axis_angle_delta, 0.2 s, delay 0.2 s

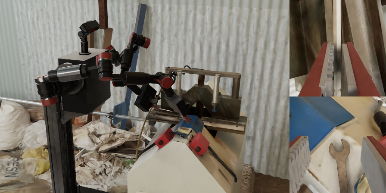R 598 -34 128, 38 38 -84, 70 -71 -1, 36. L 372 177 79, 44 57 -69, -13 -72 -68, 6. Camera 946 -1614 836, -32 88 -34, 94 34 0

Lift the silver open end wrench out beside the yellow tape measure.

right position: 0.0 0.0 -0.5; gripper: 1.0
left position: 0.3 1.1 -0.5; rotation: -0.47 0.11 0.87 0.4; gripper: 0.0
